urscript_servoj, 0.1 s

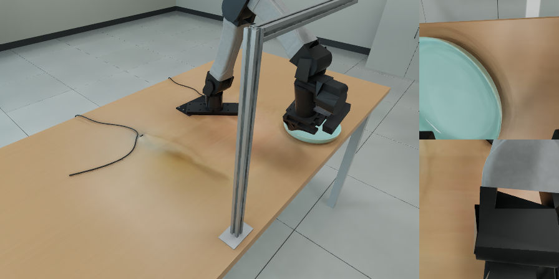R joints 44 109 76 -59 -23 -4, 245 -165 57, 26 30 -92, -63 -67 -39, 34. Camera 11 -913 542, -2 80 -59, 100 3 0
servoj([0.7608, 1.8956, 1.3183, -1.0372, -0.4016, -0.0663])
rq_move(139)

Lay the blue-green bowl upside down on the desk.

servoj([0.7589, 1.9015, 1.3184, -1.0326, -0.4017, -0.0728])
rq_move(133)
